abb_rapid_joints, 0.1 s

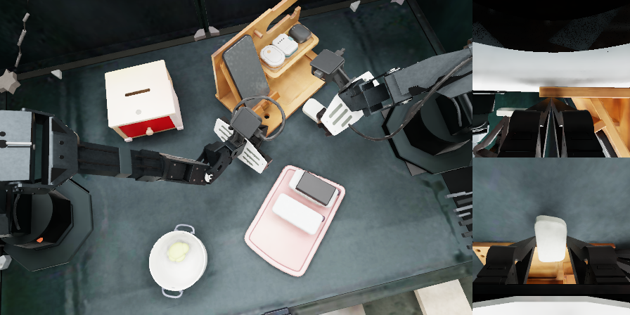R joints -6 -19 54 -25 43 70, 74 -217 64, 31 23 -93, -54 84 3, 38. L joints -1 30 22 -55 -38 33, 90 -79 23, 48 -77 -42, 85 53 -1, 0. Camera -181 22 665, 32 -3 -95, -22 -97 -5
T_ROB_R: MoveAbsJ [-5.7,-19.0,54.3,-24.7,43.1,70.2], vmax, fine, tool0;
T_ROB_R: g_MoveTo 38.1;
T_ROB_L: MoveAbsJ [-1.4,30.2,22.5,-55.5,-37.5,33.1], vmax, fine, tool0;
T_ROB_L: g_MoveTo 0.0;

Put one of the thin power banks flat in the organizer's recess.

T_ROB_R: MoveAbsJ [-15.8,-16.2,55.6,-24.6,36.9,63.0], vmax, fine, tool0;
T_ROB_R: g_MoveTo 28.3;
T_ROB_L: MoveAbsJ [-1.2,31.7,23.4,-56.0,-36.7,32.8], vmax, fine, tool0;
